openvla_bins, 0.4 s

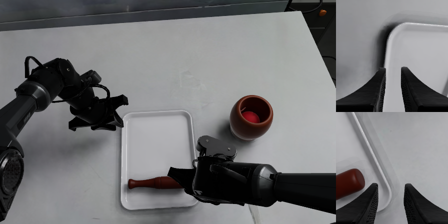R 82 172 684, 5 29 96, 93 34 -15, 27. L -134 29 765, 48 38 79, 86 -39 -33, 16. Camera 745, 0 -47 -88

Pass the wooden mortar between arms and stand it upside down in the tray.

136 95 132 130 132 138 97 131 128 117 123 143 95 232
